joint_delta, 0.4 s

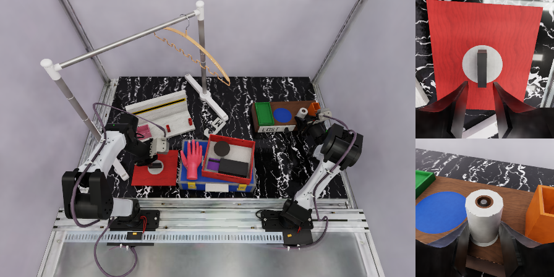R joints -32 125 45 82 -50 0, 456 -430 75, 95 31 2, 31 -95 2, 37. L joints -2 78 54 -63 29 85, 222 250 87, 3 -49 -87, -100 -5 0, 32. Camera -171 12 947, 50 0 -86, 0 -100 0

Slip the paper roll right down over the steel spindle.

R499501502495495501518 L428495525505471469551
